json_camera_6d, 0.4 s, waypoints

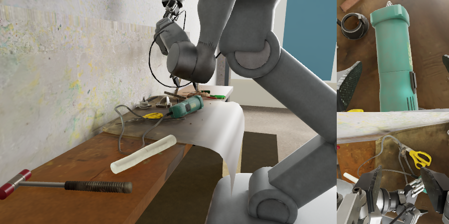R -16 -390 1211, -45 88 -16, 27 30 91, 48. L 87 -104 1215, 29 71 64, 80 19 -57, 89. Camera 325, 0 -97 -25
{"right": {"position": [-0.016, -0.390, 1.211], "rotation": [-0.852, -0.370, 0.371, 0.268, 0.302, 0.915], "gripper": 0.048}, "left": {"position": [0.087, -0.104, 1.215], "rotation": [0.525, -0.678, 0.514, 0.802, 0.191, -0.566], "gripper": 0.089}}

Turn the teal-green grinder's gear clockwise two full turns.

{"done": true}
